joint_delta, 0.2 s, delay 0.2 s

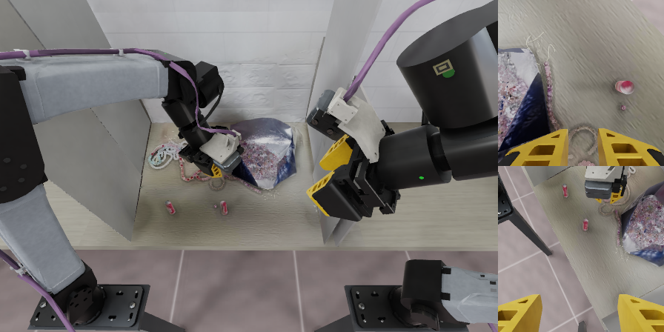R joints 62 53 72 -66 0 0, 110 -105 284, 32 60 -74, 88 -47 0, 48. L joints -33 106 84 -65 26 98, 259 58 110, -20 -39 -90, -77 63 -11, 16. Camera -81 -9 549, 62 1 -78, 0 -100 -1

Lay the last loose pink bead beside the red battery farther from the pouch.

R500500500500500500501 L479651742381474400501
